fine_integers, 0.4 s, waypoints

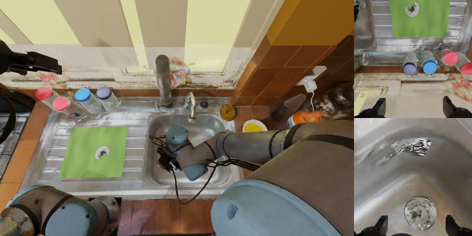R 222 31 -59, -14 12 -98, 62 79 1, 88. L 380 355 432, 50 -1 -87, 0 100 -1, 88. Camera 75 3 754, 44 -2 -90, -1 -100 1
22234,3135,-5931,-9626,-28004,-1053,8760,37984,35505,43177,35,26177,-108,8758

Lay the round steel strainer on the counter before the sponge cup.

22233,4509,-9122,-11234,-27190,-1255,8760,37983,35505,43180,35,26177,-108,8760
